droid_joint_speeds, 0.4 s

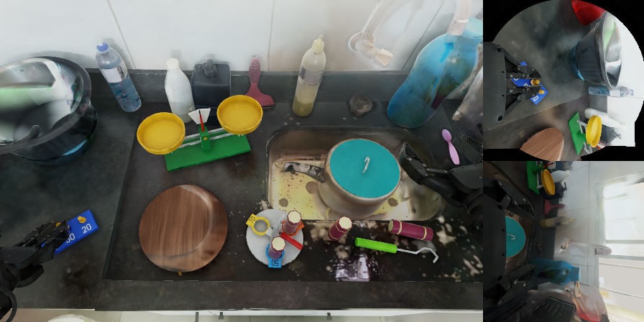R joints 4 -11 -13 -159 -30 75 -6, 477 -221 198, 95 16 -26, 16 -99 1, 108. L joints 43 43 56 -118 45 50 -26, 348 573 40, 76 -4 -65, -5 -100 0, 18. Camera 140 162 691, 50 -1 -87, -1 -100 0

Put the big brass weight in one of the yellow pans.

[0.00, 0.00, 0.00, 0.00, 0.00, 0.00, 0.00, 0.00, -0.18, 0.14, 0.15, -0.21, 0.28, 0.44, 0.21, 0.95]
